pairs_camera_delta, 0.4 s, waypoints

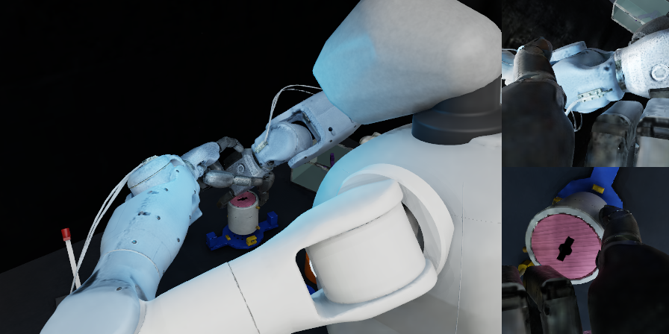R -17 77 1122, -1 43 90, 100 0 1, 73, tips -63 -51 200, -63 -138 201, -27 -76 98, -7 -80 92, 11 -87 83. L -14 10 921, 74 31 60, -36 -56 74, 93, tips -63 45 198, -65 154 197, -22 76 100, -3 78 94, 16 85 83. Camera 797, 0 -84 -55

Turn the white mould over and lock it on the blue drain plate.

R: position x=+0 y=+4 z=+3 rotation rx=+0.1 ry=+0.0 rz=+0.1 grip=-16 thumb thumb_x=+0 thumb_y=+0 thumb_z=+0 index index_x=+0 index_y=+1 index_z=+0 little little_x=+0 little_y=+0 little_z=+0 | L: position x=+0 y=+0 z=+0 grip=+2 thumb thumb_x=+0 thumb_y=+0 thumb_z=+0 index index_x=+0 index_y=+0 index_z=+0
